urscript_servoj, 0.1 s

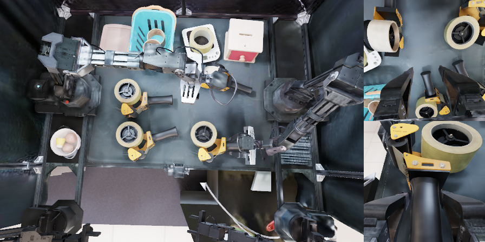R joints 65 5 56 -89 44 143, -216 -209 41, -2 76 -65, 100 1 -2, 42. L joints -3 22 -24 -1 77 4, -28 -47 214, -2 -26 -97, -99 13 -1, 49. Camera -280 -4 959, 18 0 -98, 3 -100 0
servoj([1.1272, 0.0903, 0.9733, -1.5553, 0.7608, 2.4879]) # right
rq_move(89) # right
servoj([-0.0445, 0.3781, -0.4189, -0.0166, 1.3380, 0.0636]) # left
rq_move(65) # left

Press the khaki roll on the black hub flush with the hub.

servoj([1.1412, 0.1418, 1.0090, -1.6164, 0.7846, 2.5543]) # right
rq_move(131) # right
servoj([-0.1765, 0.4355, -0.3487, -0.0121, 1.1128, 0.0181]) # left
rq_move(16) # left
